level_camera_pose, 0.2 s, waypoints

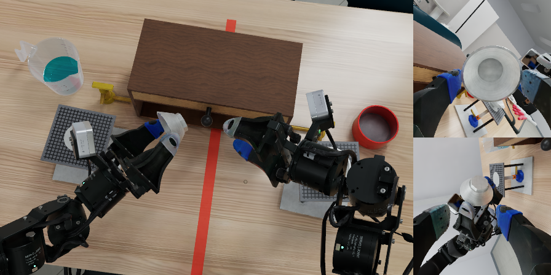R 37 649 218, -82 34 46, 30 94 -16, 47. L -57 682 236, 73 -16 66, 36 -74 -57, 61. Camera 899, 0 95 31, 100 0 0
R509662304418534546530594484047 L486670309573484566536426443061

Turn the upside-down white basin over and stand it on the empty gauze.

R509662304418534546530594484048 L480669310575505566549430449020
